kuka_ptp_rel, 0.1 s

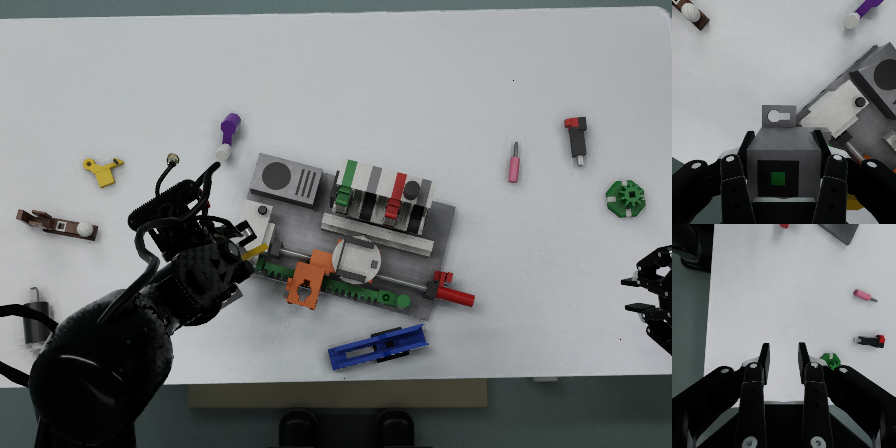R joints 122 -75 -61 98 29 9 -42, 310 -363 184, 22 26 -94, 95 15 26, 31. L joints -123 4 65 -95 -41 -1 25, 375 202 145, 21 14 -97, 53 -85 -1, 55. Camera 186 27 1243, 21 0 -98, -1 -100 0

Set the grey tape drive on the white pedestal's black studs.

R: GRIP(31.3)
L: PTP_REL {A1 0.97, A2 0.70, A3 -1.78, A4 1.42, A5 7.10, A6 -2.11, A7 -0.51}
L: GRIP(14.8)
